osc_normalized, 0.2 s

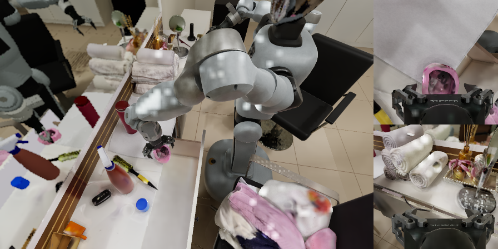R 295 -445 467, 71 34 -61, 41 -91 -2, 102. L 404 321 344, -10 -7 -99, -80 -59 12, 101. Camera 225 691 1111, 10 -58 -81, -99 -17 0

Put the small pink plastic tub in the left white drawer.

[0.000, 0.000, 0.000, 0.000, 0.000, 0.000, -1.00, 0.000, 0.000, 0.000, -0.012, -0.001, 0.001, -0.21]
